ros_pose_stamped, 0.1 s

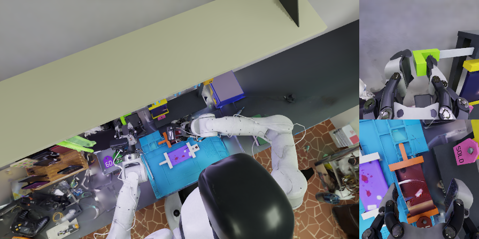R 423 11 110, 32 55 -77, 94 -30 18, 89. L 517 215 325, 94 -20 26, -20 -98 -1, 22. Camera 190 89 1228, 24 -11 -96, -41 -91 0
right_pose: {position: {x: 0.4229, y: 0.0107, z: 0.1100}, orientation: {x: -0.741, y: -0.580, z: -0.313, w: 0.126}}
right_gripper: {position: 0.0887}
left_pose: {position: {x: 0.5169, y: 0.2148, z: 0.3246}, orientation: {x: 0.604, y: -0.064, z: 0.790, w: 0.079}}
left_gripper: {position: 0.0219}

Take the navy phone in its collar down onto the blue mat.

right_pose: {position: {x: 0.4183, y: 0.0109, z: 0.1247}, orientation: {x: -0.750, y: -0.495, z: -0.416, w: 0.137}}
right_gripper: {position: 0.0884}
left_pose: {position: {x: 0.5170, y: 0.2147, z: 0.3244}, orientation: {x: 0.604, y: -0.064, z: 0.790, w: 0.079}}
left_gripper: {position: 0.0210}
